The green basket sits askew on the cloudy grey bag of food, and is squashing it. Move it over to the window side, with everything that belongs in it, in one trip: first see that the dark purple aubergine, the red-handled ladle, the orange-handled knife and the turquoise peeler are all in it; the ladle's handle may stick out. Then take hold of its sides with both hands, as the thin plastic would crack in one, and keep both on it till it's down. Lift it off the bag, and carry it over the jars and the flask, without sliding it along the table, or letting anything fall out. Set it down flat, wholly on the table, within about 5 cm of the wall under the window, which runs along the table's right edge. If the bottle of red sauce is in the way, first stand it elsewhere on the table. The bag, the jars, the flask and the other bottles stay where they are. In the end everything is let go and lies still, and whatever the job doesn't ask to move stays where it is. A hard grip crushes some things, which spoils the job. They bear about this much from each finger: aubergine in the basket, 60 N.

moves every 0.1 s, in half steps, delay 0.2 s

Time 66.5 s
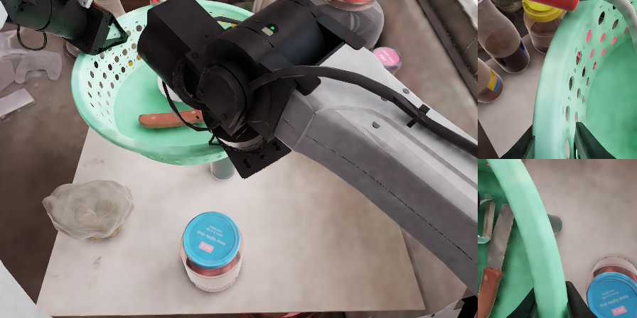C557 R508590321510585551552539424016 L453589374540568561580507441025

R564500470496490501490 L552520470493490505490
R556502472496490501490 L546522473493490505490
R560502471496490501490 L548524471493490505490
R560504471494490501490 L548526471491490506490
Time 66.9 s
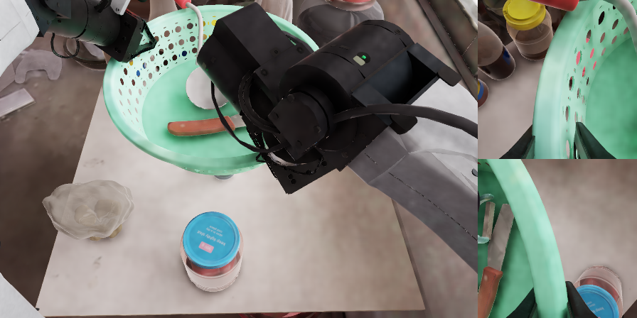C557 R520590316511585552551540424016 L466588370541568561580507440025

R554506472494488503490 L542528472491488506490
R558506471494490503490 L546528471491488506490
R560506471494488503490 L545530469491488508490
R552506472494488503490 L537530471491488508490
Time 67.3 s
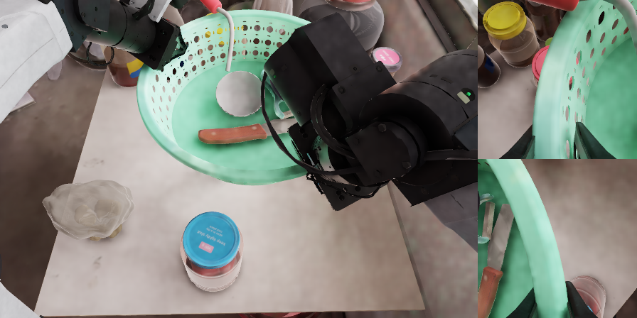C557 R532589311512585552551540424016 L479587366542567561579507439025

R552506472494488503490 L539530470491488508490
R552506474494488503490 L537530471489488508490
R547508477495486505490 L532532474490486510490
R551508477495486505490 L536532473490488510490
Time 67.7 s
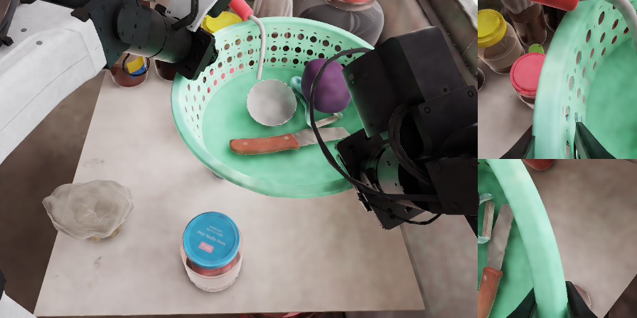C557 R545589306513585552550539423016 L492587361543567561578506438025

R553508478495486505490 L538536473490486510490
R548506483497486507490 L530536476490486510490
R548514485499486506490 L533548480487486508490
R551520489503486506490 L535558481485488509490
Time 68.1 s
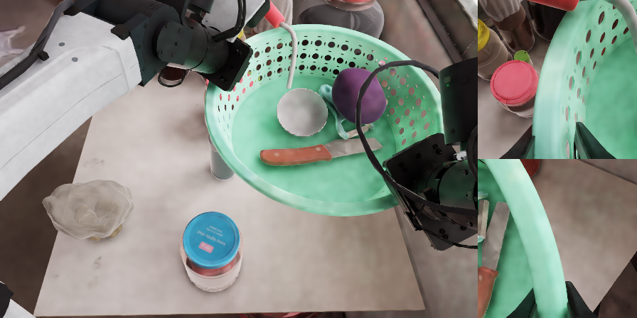C557 R557590300514586549550537421016 L504587356543566562578508438025

R546524494503486506490 L530562488487488508490
R544536498505486505490 L527574493489488508490
R542546505509486503490 L522582496491486506490
R534540508511484502490 L513580504493486505490
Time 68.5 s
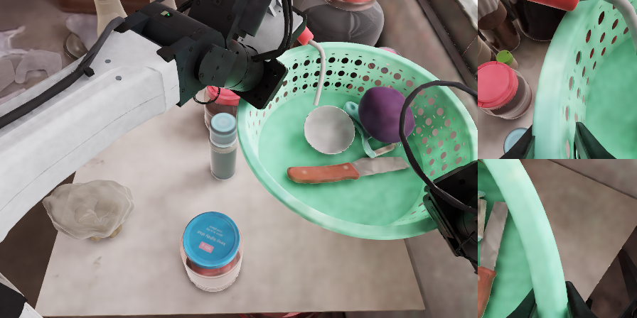C557 R568594294513588546548535420016 L516591350542568560577508436025

R529548515510486500490 L508590509492486503490
R524554522514486499490 L505592515496486501490
R519548525514488497490 L498580521498486500490
R514550524516490497490 L494586521498488500490
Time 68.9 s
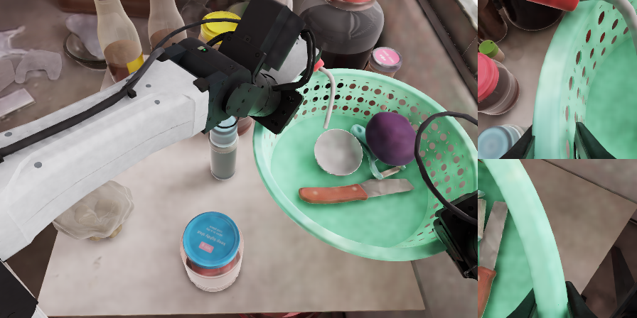C557 R572604291510589544547534419016 L521601347540571558577508436025

R511552528517490495490 L492588526500488498490
R509544527517490495490 L489578526500488498490
R507550527515490495490 L489586526500488498490
R509554529517490495490 L489590526500488498490
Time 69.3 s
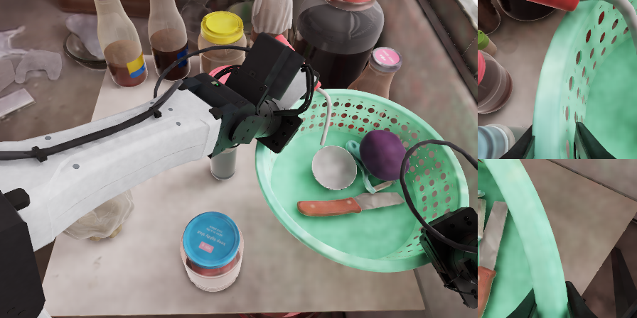C557 R574616290510590543547534419016 L522613347540571558577509436025

R507546529517490495490 L487582527500488498490
R507552527515490495490 L486588525500488498490
R508554531517490495490 L485588527500488498490
R505544530517490495490 L482580526502488498490
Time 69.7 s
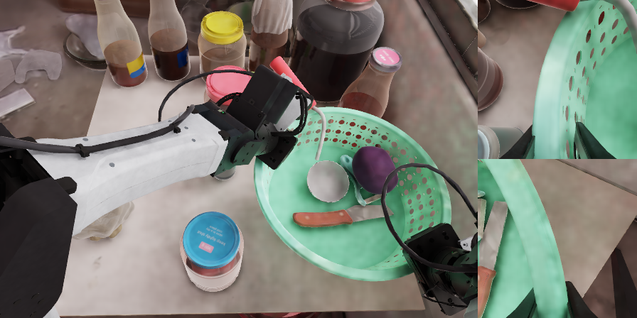C557 R574627290510590543546534418016 L523624347540572557576509436025

R505552530515490495490 L482586524500488500490
R506554531517488495490 L482588524500486498490
R506546533518488497490 L480578524500486500490
R504552532516488497490 L476584523500486500490
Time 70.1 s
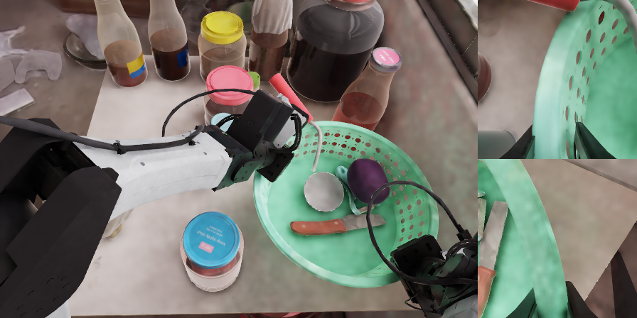C557 R574638290511590543546534418016 L524636348541571557575508435025

R504548534518486497490 L476580525500484500490
R504536534518486497490 L474568523500484500490
R502532532518486497490 L471566519498484502490
R502524534518486497490 L471556521500484502490
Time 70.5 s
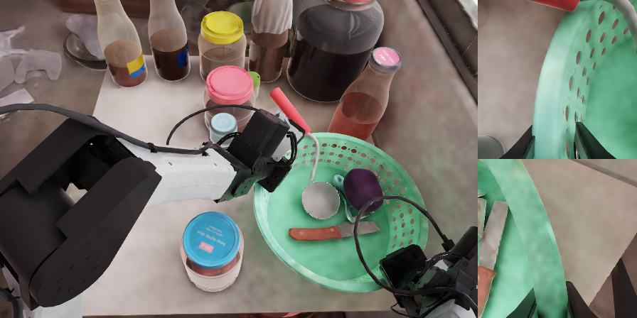C557 R575649290512589543546533418016 L525647348542571557575508434025

R500522533518486499490 L469554520500484502490
R499520531516486499490 L467554518497484505490
R497516529516486501490 L464550517497484505490
R497510529516486501490 L466542516497484505490
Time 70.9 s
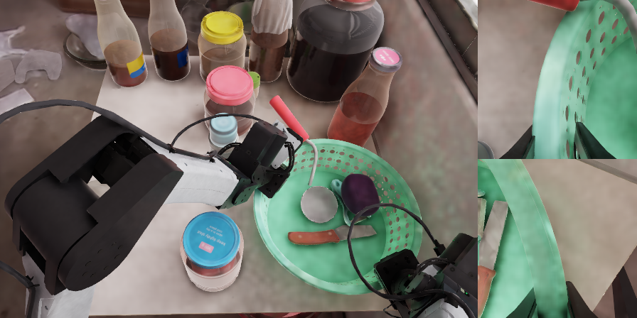C557 R576655291513589544546533418016 L525653349543570557575507434025

R495508527516486501490 L466540514497484505490
R495508527514486501490 L464542513497484505490
R492508524514486501490 L464540513497484505490
R492510522513486502490 L461542511495484505490
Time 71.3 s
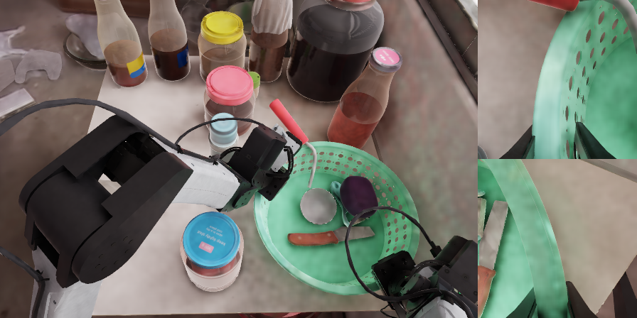C557 R576658291514589544547533418016 L526656349544569557575507434025

R490510522515488503490 L463542511495486507490
R490508522513488504490 L463538511495486507490
R490504522513488504490 L463536511495486507490
R489500520513488504490 L463532511495486507490
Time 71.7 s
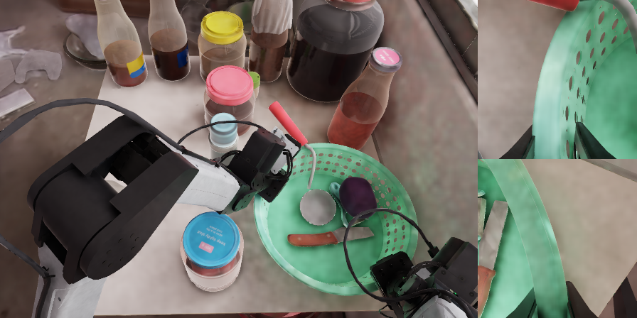C557 R576660292514589544547533418016 L526658349544569558575507435025

R489498520513488504490 L463528511495486507490
R487498521513488504490 L463528511495486507490
R487498519513488504490 L463528509495486507490
R487498519513488504490 L463528509495486507490
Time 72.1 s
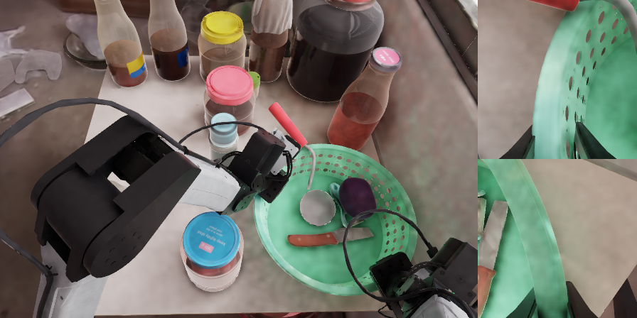C557 R577660292514589544547533418016 L526658349544569558575507435025

R487500519511488504490 L463528509495486507490
R487500519511488506490 L461528511495486507490
R487502519511488506490 L461532511495486507490
R487504519513488504490 L461534511495486507490
R487504519513488504490 L463536509495486507490
R487506519513488504490 L463538509495486507490
R487508517511488504490 L461540507493486507490
R484508515511488506490 L458540506494486509490
R484508513509488506490 L460542505492486510490
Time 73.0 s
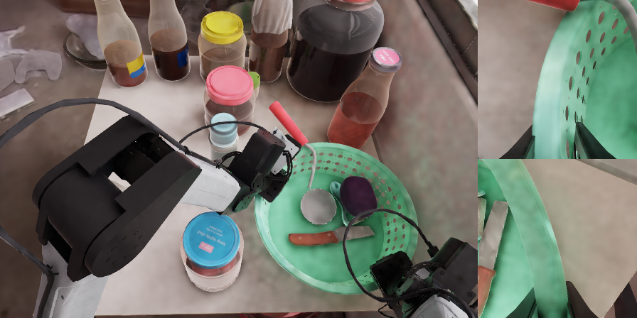C557 R577660292515588545548534419016 L526658350544568559576507435025

R484506511509488506490 L460542503492486510490
R484506511509488506490 L458542504492486510490
R481506509509488506490 L458542504491486508490
R481506509509490506490 L458544504491486508490
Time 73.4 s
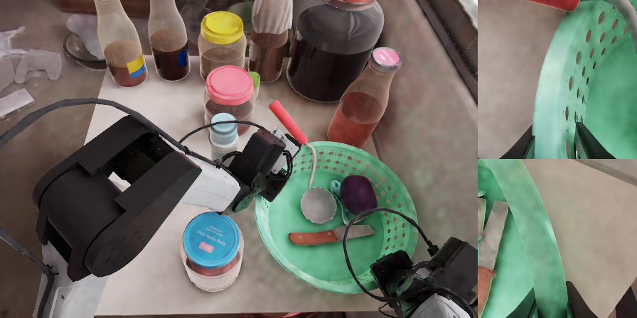C557 R577660293514588546548534419016 L526658350544567559576508435025

R481506509507490505490 L460544501489486508490
R481506508507490505490 L460546501489486508490
R481506506505490507490 L459548499487486508490
R481506506505490507490 L459548499487486508490
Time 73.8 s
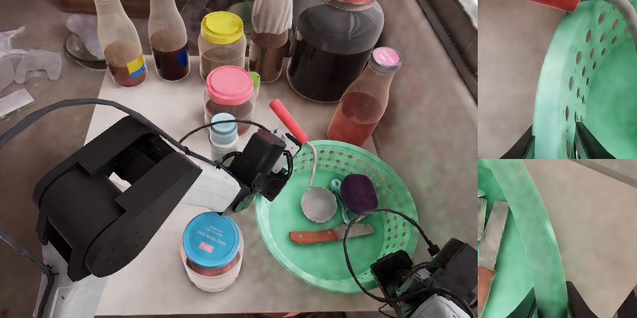C557 R578660293515587547548536420016 L527657351544566560576508435025

R481506506505490507490 L457548500488486510490
R481506506505490507490 L457548500487486508490
R481508506501490508490 L460554501484486511490
R483510507497490509490 L460558503480486514490
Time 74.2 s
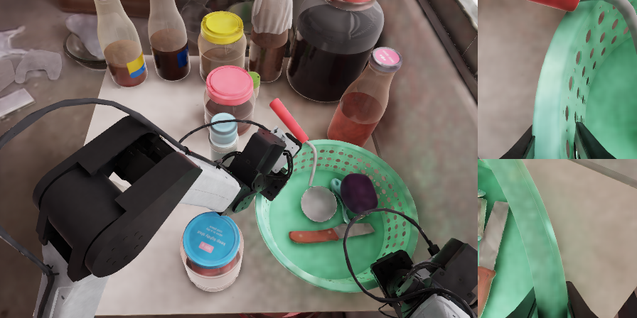C557 R578661294515587548548536420016 L527657351544566561576508435025

R483512509496490511490 L463564507477488516490
R486512511494492511490 L465568506473488519490
R483510509496492509490 L462566505475488517490
R480510504497492507490 L459564499477488516490
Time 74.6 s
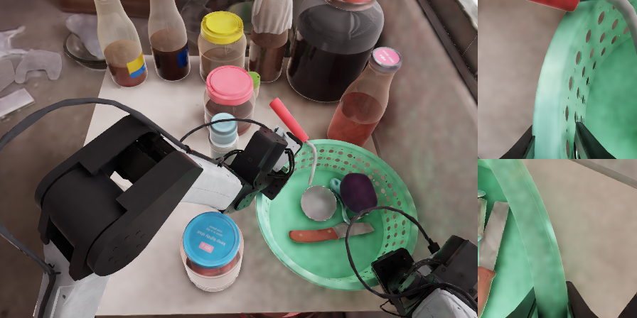C557 R578661295513587547548536420016 L527657352543568560576509436025

R477510498499492506490 L456564494478488514490
R475512496497492509490 L454562492478488514490
R475514494497492509490 L454562492480488514490
R475514494497492509490 L454562492478488514490
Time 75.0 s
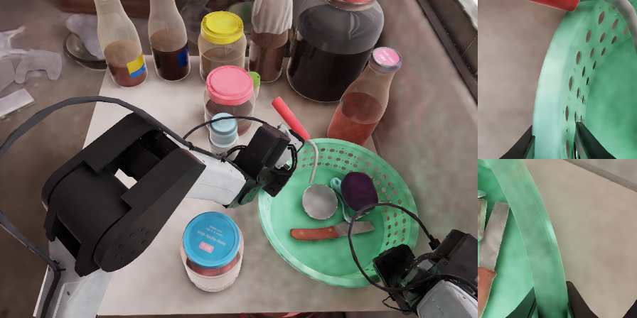C557 R579661296513588546548535420016 L528658353543569559576509435025

R475512496499492508490 L454562492478488514490
R475512496499492508490 L454562492480488514490
R479510496499492506540 L464550492484490511540
R483510497499494504540 L473538495487492508540
R491506497499506508538 L478534492487494506531
R518488511510528508510 L476546478478494504500
R524464508512536510505 L463546454469492506500
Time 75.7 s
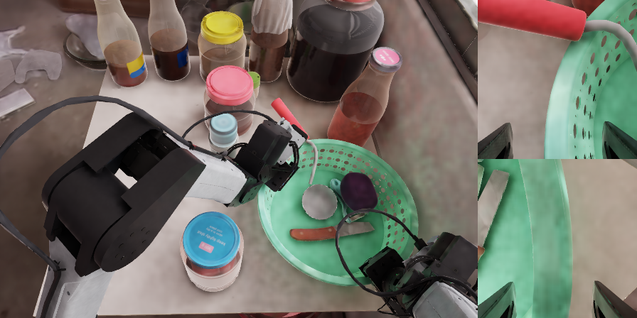C557 R575664293507591542561529427057 L529653356543563565575514436063

R522444498514540510500 L454536437465492506500
R519422492514542512500 L445522423461490507500
R514414487515542514500 L436508418461490507500
R499406486510540521500 L431500421457488508500
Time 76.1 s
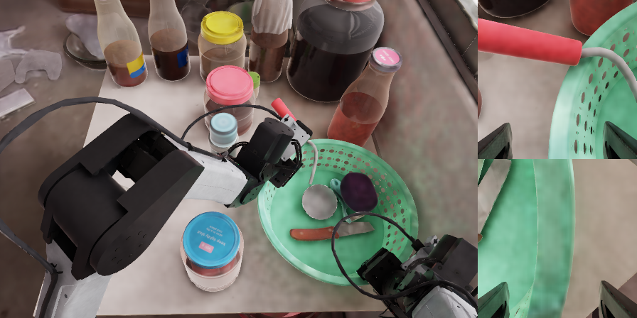C557 R574661291509591542565526429063 L531648356545558568574518435063

R487402484509540525500 L425502424453488511500
R484396491509538525500 L420508431452488515500
R482396493509540525500 L419514433450488515500
R483412495509540525500 L422532439448488518500
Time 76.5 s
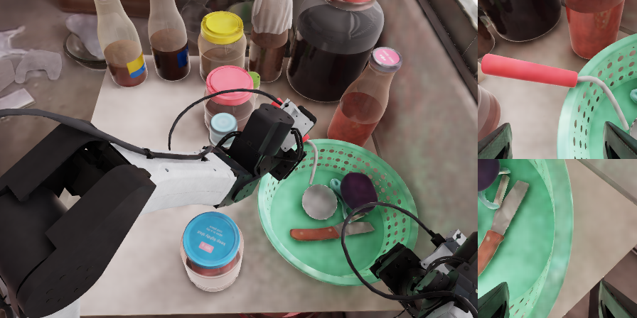C557 R575646290512589544566526430063 L529631353548553570574518436063

R486420499510542523500 L427540444446488518500
R494446501510544523500 L436560451448490516500
R503464506512546520500 L441574456450488513500
R512476508511548518500 L443586457452488513500
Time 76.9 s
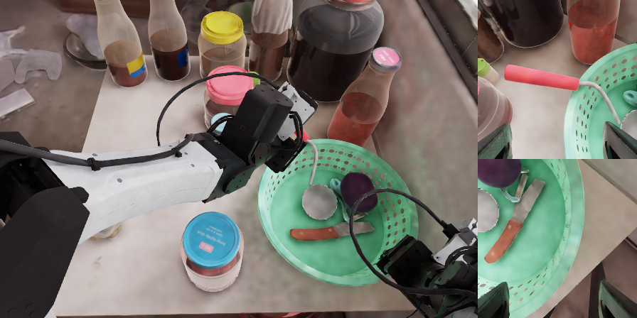C557 R571635288509590543567526431063 L526620350547554569574518435063

R517476513513546516500 L448588459451488511500
R519474515515546514500 L450584460453488511500
R521472516516546511500 L450582462455488510500
R519476517514544512500 L454578462457490510500
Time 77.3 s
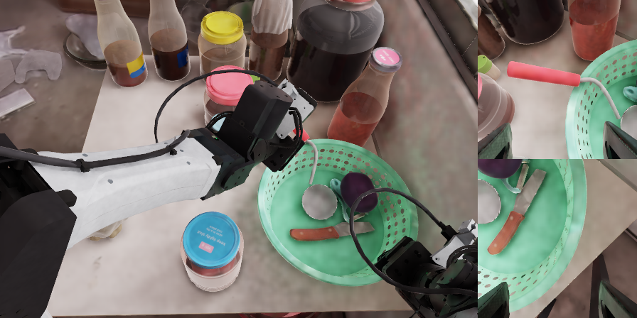C557 R570634286507591541566527430063 L524620349546557568574518435063

R517482513512542512500 L463570462461490509500
R512488510510538512500 L470562461467492508500
R509492506508532513500 L475554464471494509500
R505496503506528511500 L477546472477496510500
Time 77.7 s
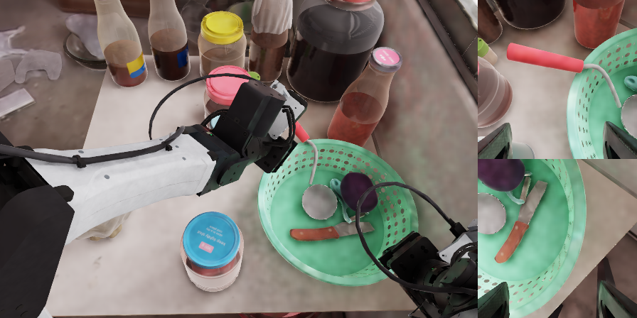C557 R571632288509589544562529427063 L521624348544562565576513436063

R502498502506522511500 L482534479485498509500
R498500502504518509500 L485524486489498508500
R498500500501514508500 L490516492495500507500
R496502501501510508500 L495504497
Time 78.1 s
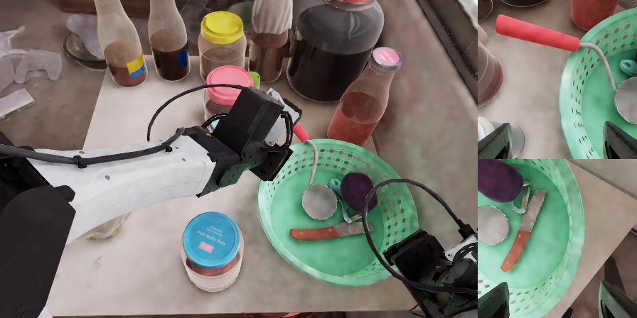C557 R572631289511588545555532423063 L519629345541569560577509437063

R498502500501506504500
hold
L500496502
L500496502
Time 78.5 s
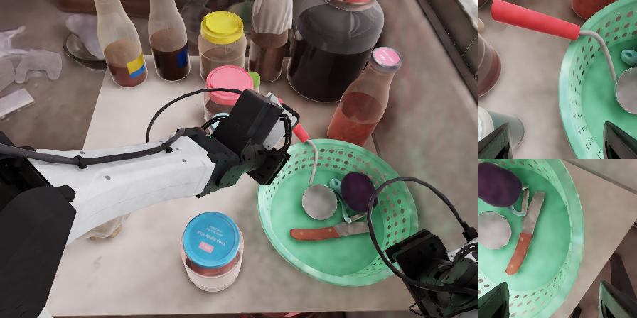C557 R572631289512588545549535420064 L518630344540571558577508437063

L500496502
hold
hold
hold
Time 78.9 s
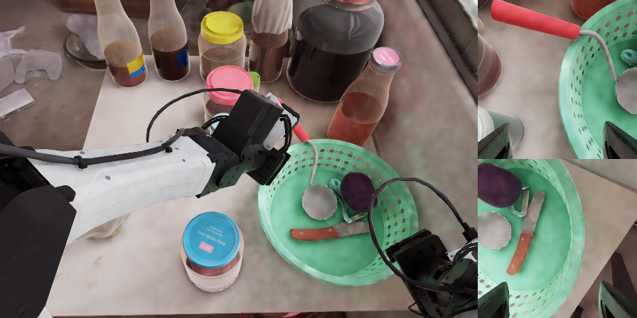C557 R572631289511588545549535420064 L518630344540571558577509436063

hold
hold
hold
hold
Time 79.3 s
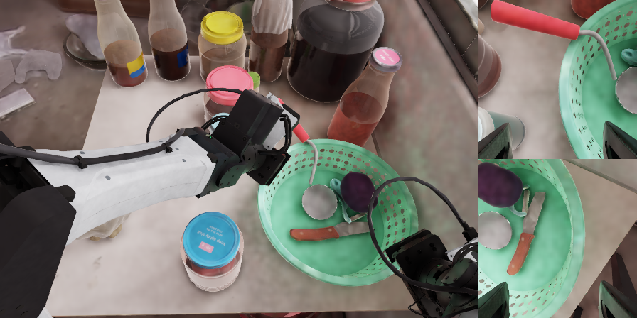C557 R572631289511588546549535420064 L518630344540571558576509436063

hold
hold
hold
hold
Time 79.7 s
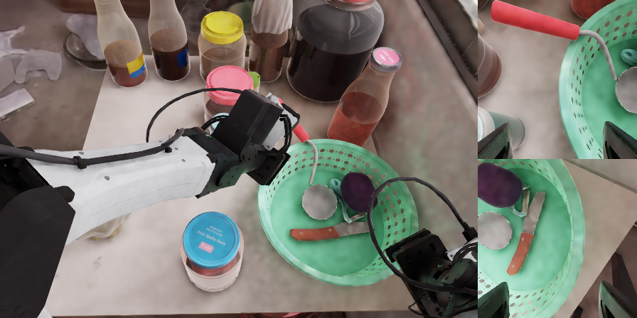C557 R572631289511588546549535420064 L518630344540571558576509436063

hold
hold
hold
hold
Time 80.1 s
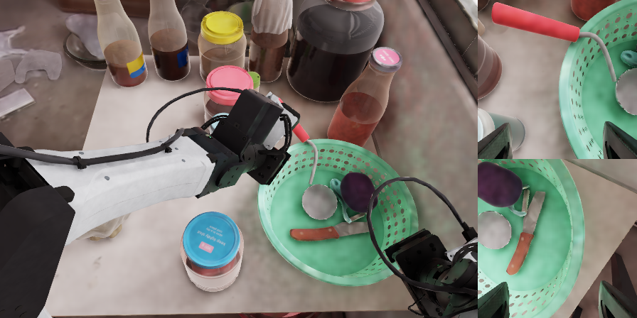C557 R572631289511588546549535420064 L518630344540571558576509436063

done
